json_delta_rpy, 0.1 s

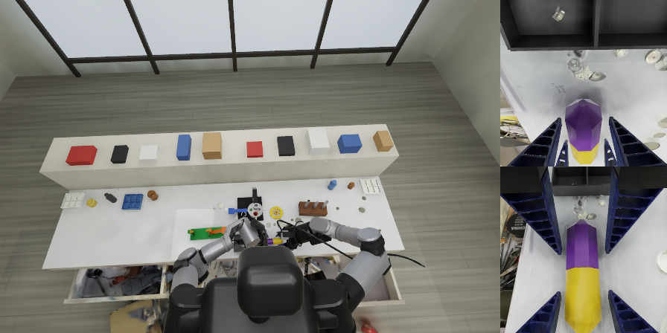R 296 -138 19, -3 70 -71, 100 4 0, 47. L 294 -83 18, 2 -34 -94, 100 3 1, 49. Camera 31 19 1317, 49 -2 -87, -5 -100 0

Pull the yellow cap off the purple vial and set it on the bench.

{"left": {"position": {"x": 1.3, "y": 1.1, "z": 0.3}, "rotation": {"roll": 0.2, "pitch": -0.2, "yaw": -0.1}}}
